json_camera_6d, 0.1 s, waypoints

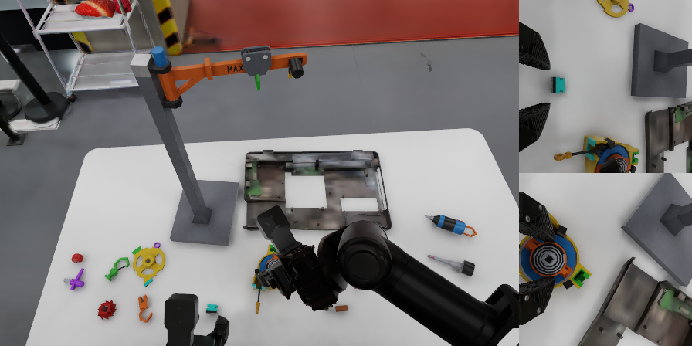R 36 214 817, -20 19 96, 85 -46 26, 44. L -109 308 757, 7 -6 100, 100 1 -7, 41. Camera 845, -5 -56 -82
{"right": {"position": [0.036, 0.214, 0.817], "rotation": [-0.489, -0.870, 0.067, 0.850, -0.457, 0.263], "gripper": 0.044}, "left": {"position": [-0.109, 0.308, 0.757], "rotation": [0.007, -0.998, -0.061, 0.997, 0.011, -0.073], "gripper": 0.041}}

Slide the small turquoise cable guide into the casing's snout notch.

{"right": {"position": [0.036, 0.215, 0.818], "rotation": [-0.488, -0.870, 0.069, 0.850, -0.456, 0.263], "gripper": 0.000}, "left": {"position": [-0.109, 0.307, 0.757], "rotation": [0.007, -0.998, -0.061, 0.997, 0.012, -0.074], "gripper": 0.040}}
